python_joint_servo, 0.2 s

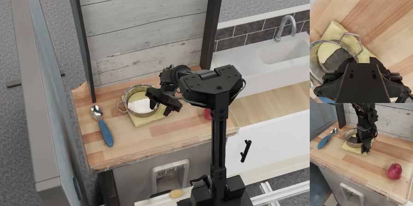R joints 0 16 30 16 34 30, 311 25 22, 15 14 -98, -66 -73 -20, 29. Camera -283 225 897, 56 -18 -81, -30 -96 0
arm.servo_j([0.007, 0.272, 0.528, 0.271, 0.590, 0.520])
arm.gripper.move(0.029)

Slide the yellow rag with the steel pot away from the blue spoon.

arm.servo_j([-0.029, 0.261, 0.550, 0.259, 0.596, 0.512])
arm.gripper.move(0.030)
